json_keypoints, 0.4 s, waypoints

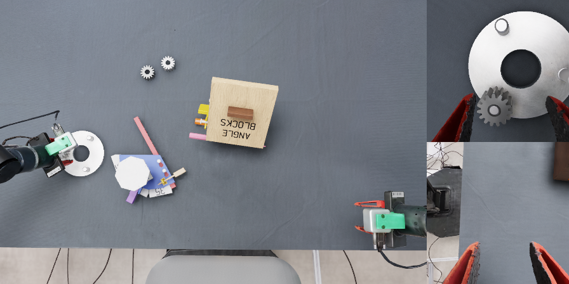R 195 -313 262, 2 56 -83, 100 -3 0, 39. L 366 431 73, 18 -16 -97, -88 -47 -9, 60. Camera 279 0 995, 11 1 -99, -2 -100 -1
{"right": {"points": [193.1, -380.4, 361.3, 165.2, -311.8, 262.3, 224.6, -313.8, 262.1]}, "left": {"points": [343.8, 449.3, 189.9, 330.7, 411.8, 69.9, 400.7, 449.3, 77.0]}}

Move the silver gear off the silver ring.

{"right": {"points": [193.1, -380.5, 361.4, 164.9, -311.9, 262.3, 225.0, -313.9, 262.1]}, "left": {"points": [374.1, 462.2, 201.5, 337.8, 446.2, 81.4, 410.7, 478.5, 81.5]}}
